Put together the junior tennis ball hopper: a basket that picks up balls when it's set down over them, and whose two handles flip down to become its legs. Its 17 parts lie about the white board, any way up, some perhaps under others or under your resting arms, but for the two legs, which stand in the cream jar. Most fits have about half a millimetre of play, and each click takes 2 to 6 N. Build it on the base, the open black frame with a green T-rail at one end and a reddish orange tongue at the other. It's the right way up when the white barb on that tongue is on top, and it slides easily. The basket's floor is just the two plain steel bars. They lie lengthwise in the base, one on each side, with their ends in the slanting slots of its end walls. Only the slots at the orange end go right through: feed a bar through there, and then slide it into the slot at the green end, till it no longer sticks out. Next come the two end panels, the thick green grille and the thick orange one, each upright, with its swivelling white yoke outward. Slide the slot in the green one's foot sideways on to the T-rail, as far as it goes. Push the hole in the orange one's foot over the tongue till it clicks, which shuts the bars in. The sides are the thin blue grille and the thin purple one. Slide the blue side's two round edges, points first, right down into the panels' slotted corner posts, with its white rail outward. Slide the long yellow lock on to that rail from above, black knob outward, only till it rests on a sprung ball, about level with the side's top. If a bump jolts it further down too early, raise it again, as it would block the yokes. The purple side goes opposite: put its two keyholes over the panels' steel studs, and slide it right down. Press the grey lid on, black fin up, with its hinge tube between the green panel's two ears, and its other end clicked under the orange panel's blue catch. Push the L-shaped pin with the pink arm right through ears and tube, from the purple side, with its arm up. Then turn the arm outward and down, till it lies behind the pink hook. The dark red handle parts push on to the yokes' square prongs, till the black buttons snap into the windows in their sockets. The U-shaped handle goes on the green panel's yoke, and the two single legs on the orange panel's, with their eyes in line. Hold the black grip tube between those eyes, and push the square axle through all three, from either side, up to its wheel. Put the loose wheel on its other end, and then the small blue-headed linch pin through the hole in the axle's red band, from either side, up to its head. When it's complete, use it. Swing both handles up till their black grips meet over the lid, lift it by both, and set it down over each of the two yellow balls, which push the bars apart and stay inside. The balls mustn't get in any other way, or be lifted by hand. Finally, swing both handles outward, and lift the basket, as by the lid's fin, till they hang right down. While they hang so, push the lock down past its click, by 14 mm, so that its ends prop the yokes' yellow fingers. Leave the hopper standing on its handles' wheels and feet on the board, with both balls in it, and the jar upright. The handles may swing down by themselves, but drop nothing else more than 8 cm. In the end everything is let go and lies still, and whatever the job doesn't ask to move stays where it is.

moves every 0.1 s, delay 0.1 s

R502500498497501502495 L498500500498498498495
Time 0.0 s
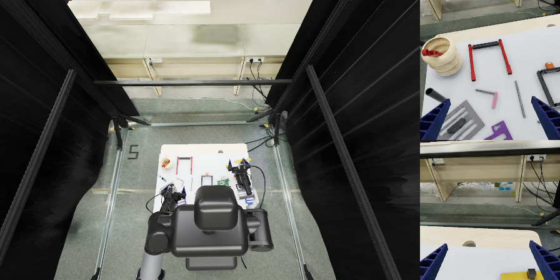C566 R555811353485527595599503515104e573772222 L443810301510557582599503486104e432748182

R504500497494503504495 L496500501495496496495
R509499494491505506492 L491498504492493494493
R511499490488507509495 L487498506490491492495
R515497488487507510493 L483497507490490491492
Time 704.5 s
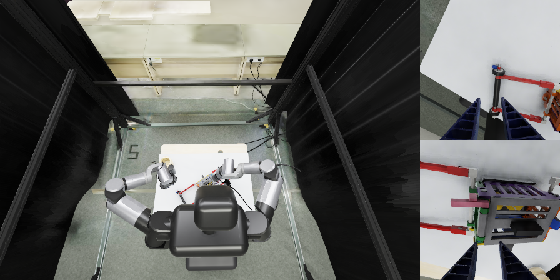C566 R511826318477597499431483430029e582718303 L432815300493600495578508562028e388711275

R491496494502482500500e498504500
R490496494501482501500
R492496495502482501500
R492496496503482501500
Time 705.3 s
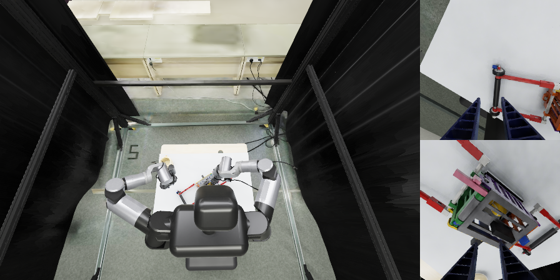C566 R506823314477597494479489403029e579717304 L432815300493600495578508562028e388711275

R494497497502482502500e498504500
R493496497502482501500
R493497496502482502500
R494497497502482502500
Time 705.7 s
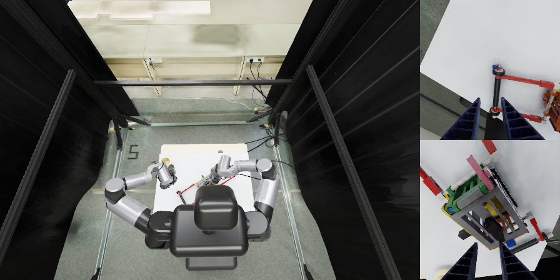C566 R504822312477597491507492401029e578718305 L432815300493600495578508562028e388711275

R495497498503483502500
R494497498503482502500
R495498497502482502500
R495498498502482503500
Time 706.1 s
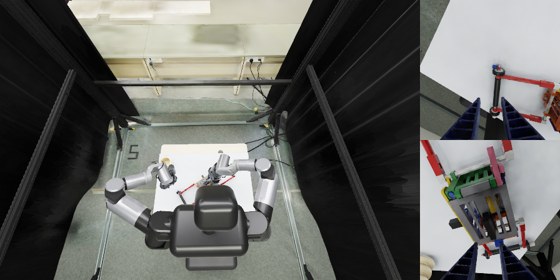C566 R502821311477597489534497406029e576718305 L432815300493600495578508562028e388711275

R495501498502484502500
R495505497502487502500
R495506497501493501500
R497507498
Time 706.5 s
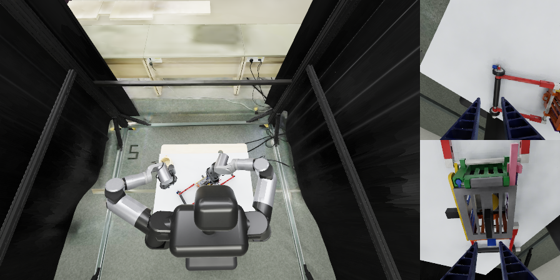C566 R501821311477597487553501415029e574719306 L432815300493600495578508562028e388711275

R497508498500499500500
R499507498
R499503498
R500502499
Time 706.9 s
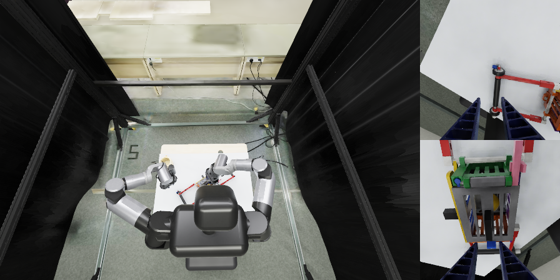C566 R500823310478597487554501416029e572721306 L432815300493600495578508562028e388711275

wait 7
R499502499
R498505499
R497507499
R498507499
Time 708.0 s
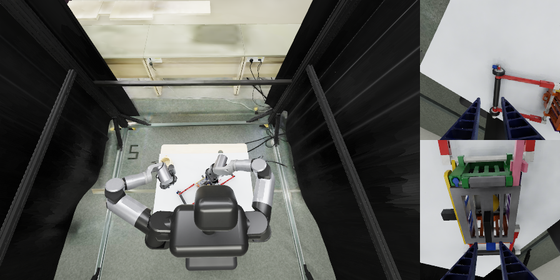C566 R499825310477597487554501416029e572722306 L432815300493600495578508562028e388711275

R498505499
R499505499499499500500
R498506499
R498505500
